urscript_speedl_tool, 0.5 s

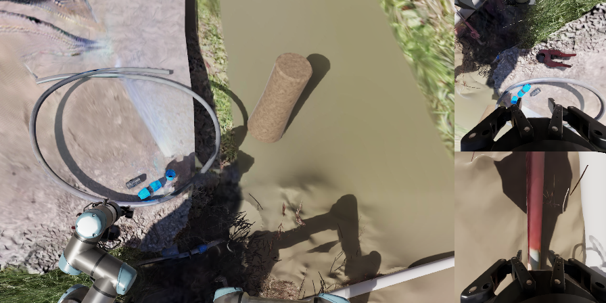R 965 1847 10, 8 100 -1, -11 2 99, 65. L -214 1215 412, 7 87 48, -99 0 15, 66. Camera 1835, 14 86 49, 99 -16 0

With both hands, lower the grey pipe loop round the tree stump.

speedl(in_tool([0.042, 0.081, -0.253, -0.15, -0.02, -0.05]), a=5) # right
rq_move(67) # right
speedl(in_tool([0.000, 0.000, 0.000, 0.00, 0.00, 0.00]), a=5) # left
rq_move(65) # left
